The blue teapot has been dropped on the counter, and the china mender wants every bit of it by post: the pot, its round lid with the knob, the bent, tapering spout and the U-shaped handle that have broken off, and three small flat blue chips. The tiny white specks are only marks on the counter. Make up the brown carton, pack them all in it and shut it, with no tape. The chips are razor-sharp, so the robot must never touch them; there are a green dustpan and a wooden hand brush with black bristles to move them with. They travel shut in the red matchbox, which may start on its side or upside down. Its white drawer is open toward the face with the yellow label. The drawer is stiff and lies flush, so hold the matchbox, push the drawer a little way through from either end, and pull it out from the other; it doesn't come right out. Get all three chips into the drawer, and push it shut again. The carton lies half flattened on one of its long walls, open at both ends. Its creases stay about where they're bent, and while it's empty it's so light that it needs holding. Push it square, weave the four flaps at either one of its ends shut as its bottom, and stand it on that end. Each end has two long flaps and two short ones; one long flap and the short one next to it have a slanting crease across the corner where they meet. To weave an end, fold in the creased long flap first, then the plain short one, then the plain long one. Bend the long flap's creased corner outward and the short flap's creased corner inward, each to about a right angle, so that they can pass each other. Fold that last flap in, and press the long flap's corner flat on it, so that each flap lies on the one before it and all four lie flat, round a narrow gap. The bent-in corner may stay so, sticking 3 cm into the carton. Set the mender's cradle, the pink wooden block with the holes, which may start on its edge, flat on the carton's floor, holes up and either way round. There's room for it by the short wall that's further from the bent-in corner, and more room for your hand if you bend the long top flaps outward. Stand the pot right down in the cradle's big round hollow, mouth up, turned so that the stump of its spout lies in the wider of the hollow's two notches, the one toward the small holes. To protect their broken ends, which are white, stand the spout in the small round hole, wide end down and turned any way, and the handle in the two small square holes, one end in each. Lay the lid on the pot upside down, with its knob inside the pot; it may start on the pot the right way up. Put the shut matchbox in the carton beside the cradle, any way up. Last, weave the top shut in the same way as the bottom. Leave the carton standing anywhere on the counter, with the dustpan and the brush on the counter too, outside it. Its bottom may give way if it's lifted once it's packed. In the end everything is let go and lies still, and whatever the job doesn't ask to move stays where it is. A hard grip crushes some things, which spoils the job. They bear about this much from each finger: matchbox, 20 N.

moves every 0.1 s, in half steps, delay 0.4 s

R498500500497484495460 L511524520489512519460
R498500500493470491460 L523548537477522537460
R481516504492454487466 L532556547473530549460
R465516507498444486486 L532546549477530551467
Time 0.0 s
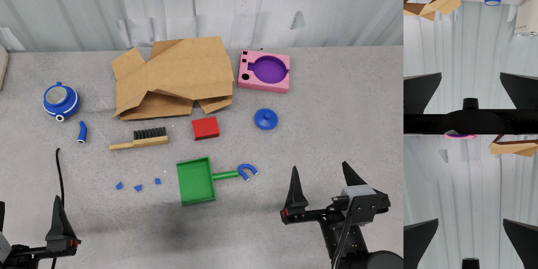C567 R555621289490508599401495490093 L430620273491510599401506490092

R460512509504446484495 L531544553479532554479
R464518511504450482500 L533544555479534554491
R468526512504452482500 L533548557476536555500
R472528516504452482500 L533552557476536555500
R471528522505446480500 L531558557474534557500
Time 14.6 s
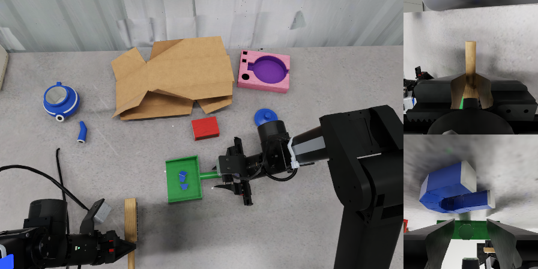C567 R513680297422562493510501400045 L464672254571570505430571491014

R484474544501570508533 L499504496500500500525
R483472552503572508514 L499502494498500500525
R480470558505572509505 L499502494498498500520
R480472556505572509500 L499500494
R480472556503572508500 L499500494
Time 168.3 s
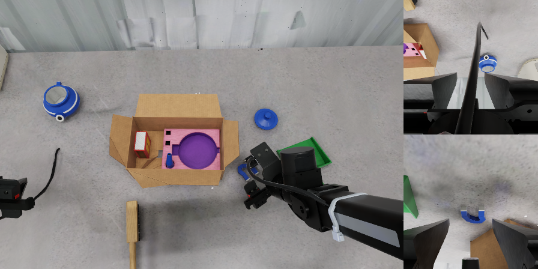C567 R539675296474587541415499447061 L419624282504582558400500506043

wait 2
R492526515500496500500
R482554530
R482550530
R486528528
R495510520
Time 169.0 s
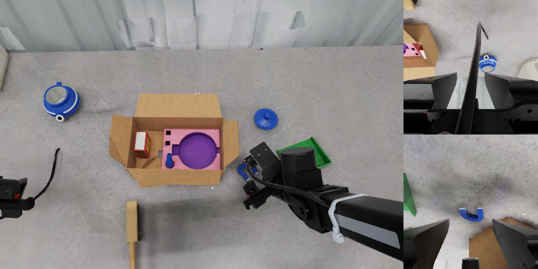C567 R538676297472587541416499446061 L419624282504582558400500506043

R499504510
R501502504500500498460
R502502502500500498460
R504502503500500498460
R504502501500500498461
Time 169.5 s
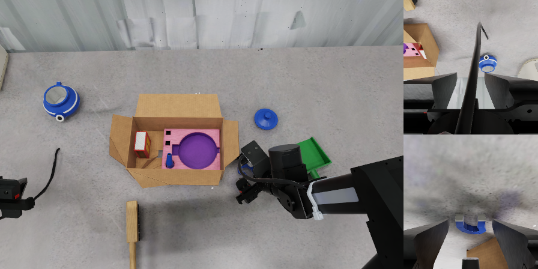C567 R535684301471587541417499444061 L419624282504582558400500506043

R504502501500500500461
R504502501500500500461
hold
hold
hold
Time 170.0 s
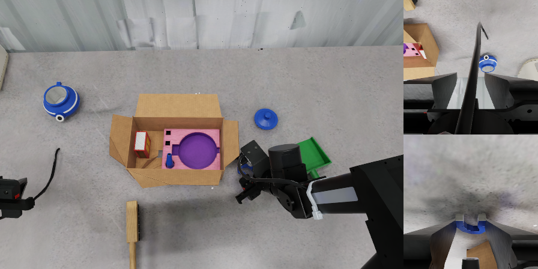C567 R535684301471586541417499444040 L419624282504582558400500506043

hold
R502470498 L544496520493508491489
R502440498 L589492540484514482489
R508416499503496505490 L615492548477516473493
R517412494507492509490 L615494544476514472500
R530396488517480525490 L615492544474514472500
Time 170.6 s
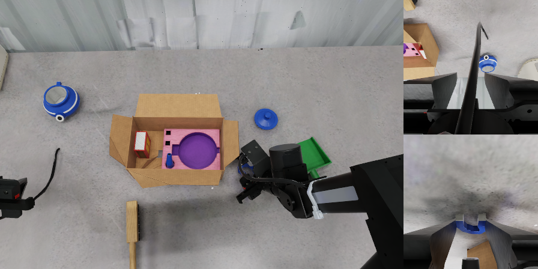C567 R535683301471587541417499444040 L421624283506582557400501508039

R538380485525470538490 L619490545474514470500
R539372481530462545490 L619492545474514470500
R531368480534458545490 L619494543474516470500
R480382497538456548490 L619492543474516472500
R432402509538456550490 L620490541474516472500
